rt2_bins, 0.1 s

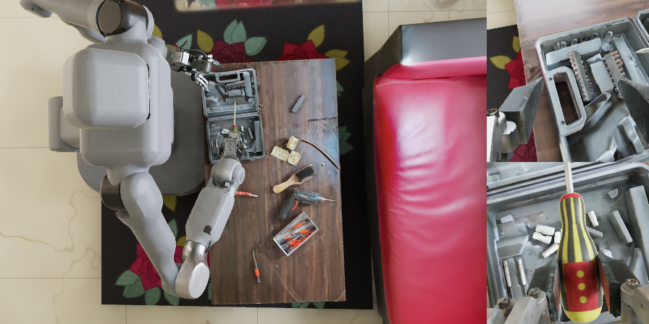R 239 -68 82, 2 38 -92, 100 -3 1, 32. L 192 167 126, 69 -14 -70, -20 -98 0, 62. Camera 327 -140 1992, -3 0 -100, 100 -1 -3

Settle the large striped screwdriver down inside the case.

0 126 128 127 129 128 113 255 128 128 128 128 128 128 75
